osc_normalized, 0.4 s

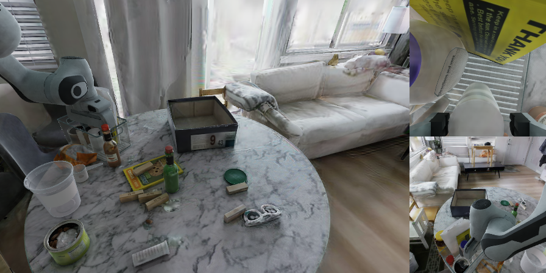R 558 244 100, 0 1 -100, 25 -97 -1, 55. Camera 216 -516 568, 69 46 -56, 57 -82 3

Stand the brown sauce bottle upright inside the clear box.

[-0.010, -0.067, 0.446, -0.001, 0.003, -0.071, -0.46]
